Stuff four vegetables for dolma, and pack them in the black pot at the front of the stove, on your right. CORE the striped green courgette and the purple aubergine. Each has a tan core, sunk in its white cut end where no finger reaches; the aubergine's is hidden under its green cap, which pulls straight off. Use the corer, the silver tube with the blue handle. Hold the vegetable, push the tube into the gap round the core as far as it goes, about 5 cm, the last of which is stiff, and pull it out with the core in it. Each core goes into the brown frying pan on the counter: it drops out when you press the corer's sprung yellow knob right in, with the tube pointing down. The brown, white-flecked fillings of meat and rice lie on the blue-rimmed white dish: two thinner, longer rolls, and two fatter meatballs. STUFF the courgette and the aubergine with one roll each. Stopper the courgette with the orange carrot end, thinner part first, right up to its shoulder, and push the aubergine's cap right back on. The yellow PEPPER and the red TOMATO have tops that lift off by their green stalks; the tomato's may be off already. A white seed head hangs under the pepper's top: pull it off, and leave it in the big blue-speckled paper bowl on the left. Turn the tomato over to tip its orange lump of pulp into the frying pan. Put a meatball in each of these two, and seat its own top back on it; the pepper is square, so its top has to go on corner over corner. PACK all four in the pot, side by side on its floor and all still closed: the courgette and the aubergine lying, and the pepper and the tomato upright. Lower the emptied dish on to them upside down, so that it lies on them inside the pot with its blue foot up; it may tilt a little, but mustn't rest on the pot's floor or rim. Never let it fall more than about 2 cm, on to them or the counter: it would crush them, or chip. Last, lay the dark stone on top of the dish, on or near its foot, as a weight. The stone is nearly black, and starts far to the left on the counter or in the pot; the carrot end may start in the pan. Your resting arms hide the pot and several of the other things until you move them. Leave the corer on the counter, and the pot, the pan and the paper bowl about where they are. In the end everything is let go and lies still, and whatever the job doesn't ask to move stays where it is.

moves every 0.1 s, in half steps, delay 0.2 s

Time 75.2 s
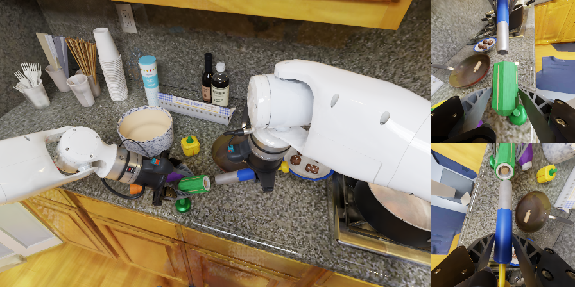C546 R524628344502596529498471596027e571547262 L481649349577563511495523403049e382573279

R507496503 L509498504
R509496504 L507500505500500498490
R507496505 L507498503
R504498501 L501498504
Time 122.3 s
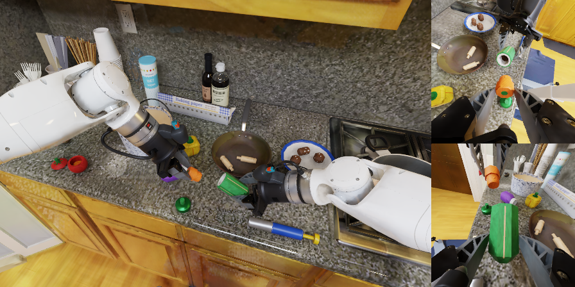C546 R510652348425557533535492593046e593572258 L481636349553585492501490401033e394570291

R502496498508484507490e502524508 L522494499500502502490
R506498501507488505490 L524496499
R504500501504492501490 L518498500
R500498502502494502490 L513502501
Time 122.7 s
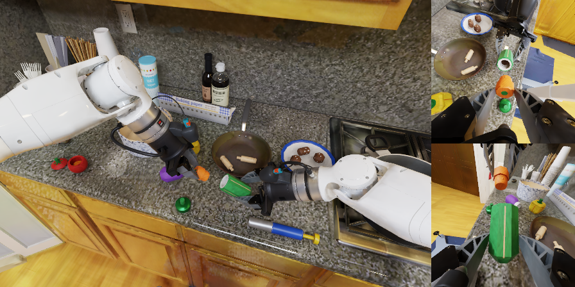C546 R512652348419552527524488596046e593576260 L486635349551586491500490401033e398568293

R500498500502494502490 L513504501498500500490
L512502499
L510502500
L511504502
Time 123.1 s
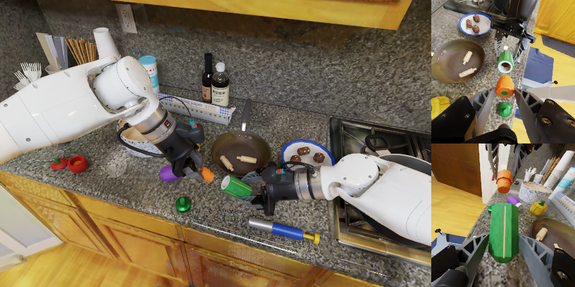C546 R512652347418551524520486597046e593578261 L489636348550586490499489401033e400567295

L509502502
L504498501
L500496502
L500496502
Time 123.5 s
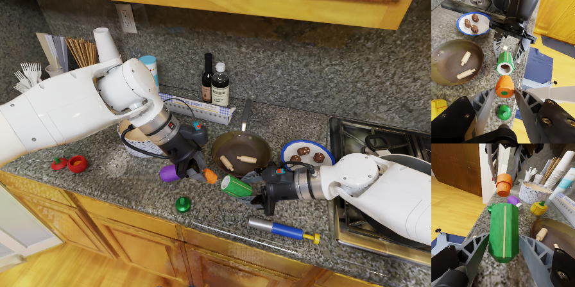C546 R512652348418551524520486597046e593578262 L490637348550586490499489401033e402567296

L500496502
L500496502
L500496502
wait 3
L512504499502498502490
L524510499502496502490
L533516493502498502490
L532520495
L521514493500500500490
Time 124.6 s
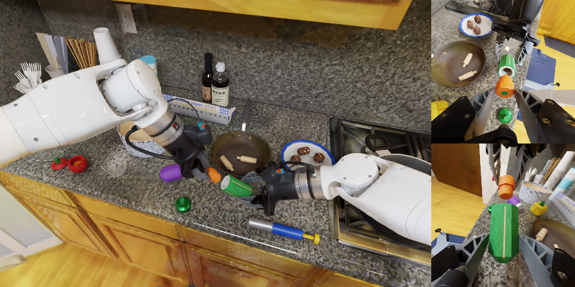C546 R512652348418551524520486597046e593578262 L494638349550586493502491400033e403567296

L515514495
L516514497502500500490
L513512495
L511510494506508501490
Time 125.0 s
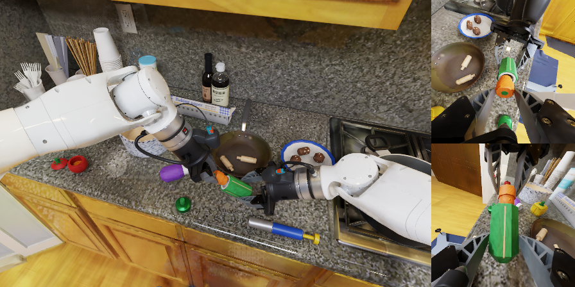C546 R512652348418551524520486597046e593578262 L498640349550586494503492400033e404568298

R496498499 L513510493514514499490
R494496499 L516512490518516498490
R489492498 L516510488518516498490
R487490497 L516508488518518498490
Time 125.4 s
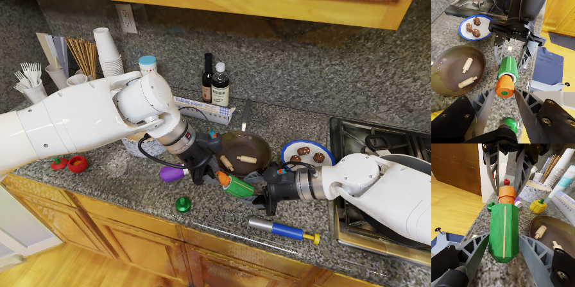C546 R514653348418552525520486597046e593578262 L499642350550587499499500400033e403568297

R485488495 L515508486520520498490
R483488496503496503490 L515506484522522497490
R480486494503496503490 L515506482522524497490
R480484494503496505490 L515504482520522498490
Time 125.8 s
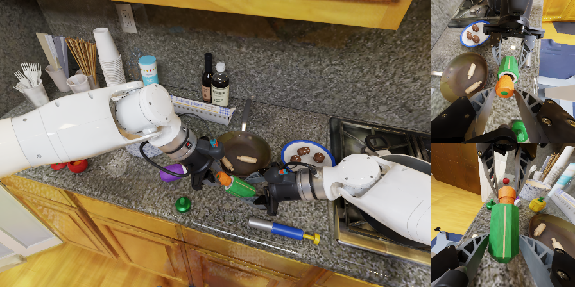C546 R515654348419553525521486597046e593578261 L500643351551586509487518402033e400569296

R480484494501496506490 L513504483518520498490
R478484494501496506490 L511504483514516497490
R478484494501496504490 L511504483508512498490
R479482496501496504490 L511504485502508500490
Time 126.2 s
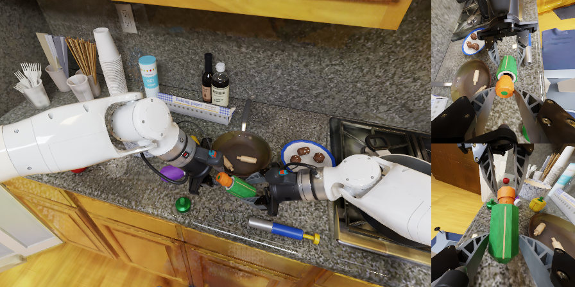C546 R515654348419553525521486597046e593578261 L501643350553584514477530407033e398569294

R479482496503496505490 L511504485
R479482496503496505490 L512502487
R479482496503496505490 L512502487
R479482496501496506490 L511504485
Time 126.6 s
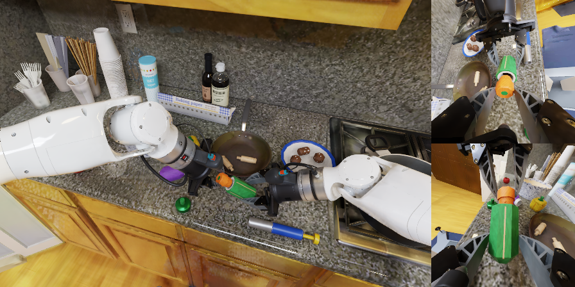C546 R515654348419553525521486597046e593578261 L501643350553583515475533409033e397569293

R477482497501496506490 L511504485
R477482497503496503490 L510504488
R477482497503496503490 L510504488
R477482497503496505490 L510504488
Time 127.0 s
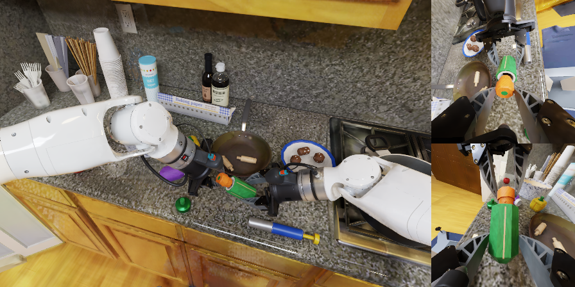C546 R515654348419553525521486597046e593578261 L501643350553583515475533409033e397569294

R479482496503496505490 L512504487496502499490
R479482496503496505490 L514506487490498500490
R479482496501496504490 L517508486484494501490
R477480497501496506490 L520510488482492500490
R475478497503496505490 L520510488480492500490
R472478496503496505490 L520510488478492503490
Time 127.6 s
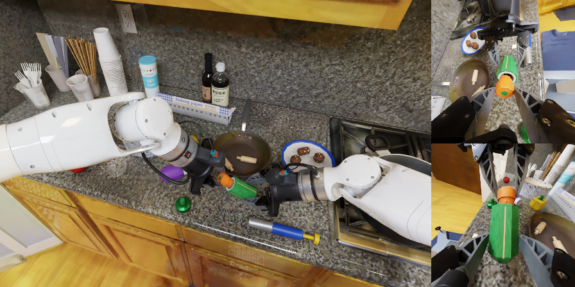C546 R516655348419554525521487597046e593578261 L502643350552585512480526405033e400569295

R470476494503494505490 L520512488480492502490
R483486498 L512510497482488502490
R483484496 L514510497480488502490
R480484494501496506490 L514512497480490502490
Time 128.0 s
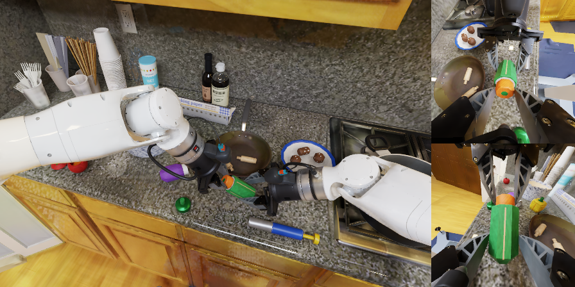C546 R515654348419553525521486597046e593578262 L504645349550586504488511401033e405568298

R478480494503496505490 L512510497486494501490
R474478493503496505490 L510508498492496500490
R474478493503496505490 L508506498
R474478493501494506490 L507506496
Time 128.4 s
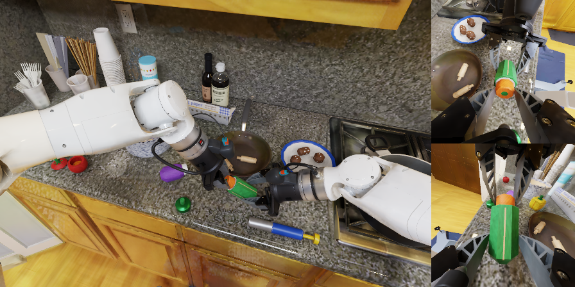C546 R516655349419554525521486597046e593578262 L506646349549587498495500400033e409568300

R472476492501494506490 L507506494
R472476494503494505490 L505506497
R472476494504494507490 L505504497
R472476494504494507490 L505504497
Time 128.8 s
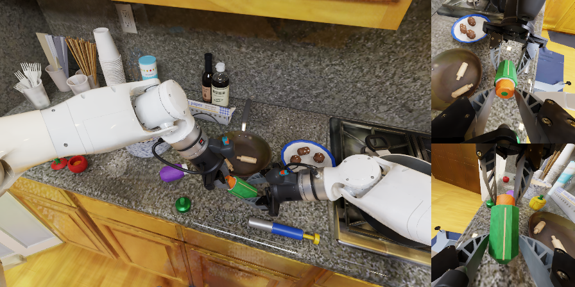C546 R516655349420554525521486597046e593578261 L506646349549587497496499400033e409568301

R472476494503496505490 L505506497
R472476494501496506490 L505506497
R472476494501494506490 L507504496
R472476494503494505490 L507504496
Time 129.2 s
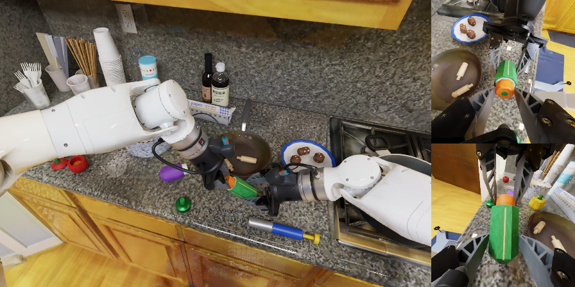C546 R516655349420554526522486597046e593578261 L506646349549587497496499400033e409568301

R472476494504494507490 L505504497
R472476494504494507490 L507504496
R472476494503494505490 L507504496500502500518
R472476492501496506490 L507504496500502500518
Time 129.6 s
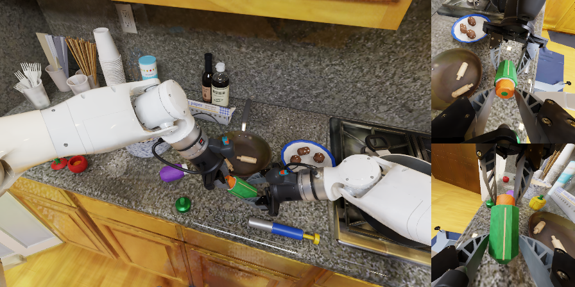C546 R516655349420554525521486597046e593578262 L506646349549587497496499400033e409568301

R474478493501496506490 L505506497500502500514
R481482498503498505490 L505504493
R484482499503498505490 L507504492
R484482499503498505490 L507504492
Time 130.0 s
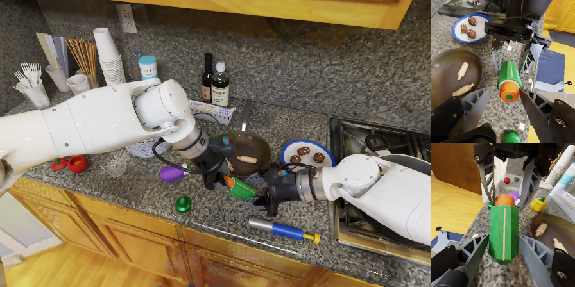C546 R515654348419553524520486597046e593578262 L506646350549587498497499400049e409568301

R484482499 L507504492
R484482499 L492494493
R484482499 L481486496
R496472499498502502490 L460480503500500500500
R516468499494506499490 L445480510500496498500
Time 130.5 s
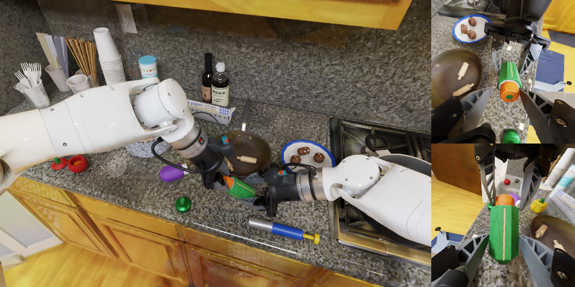C546 R514653348418552524520486597046e593578261 L505645349549587497496499400050e408568300

R536454498492510500490 L446488514502492498524
R547446498489514498490 L452500513502492498524
R549444498489516498490 L457506511500494498512
R551444497489516498490 L454510516499490496500
